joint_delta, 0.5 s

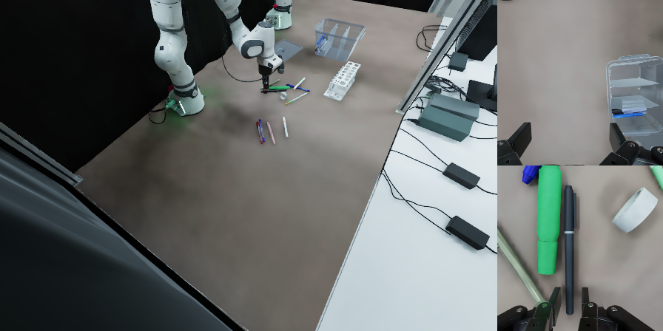R joints 31 12 13 -150 -11 162 17, 297 -216 23, 0 0 -100, 59 -81 0, 27. L joints 5 -1 -9 -90 4 88 1, 550 524 478, -1 7 -100, -7 -99 -7, 88. Camera 854 -1146 862, -34 44 -83, 83 55 -6

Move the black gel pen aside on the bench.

R505513495507487504512501
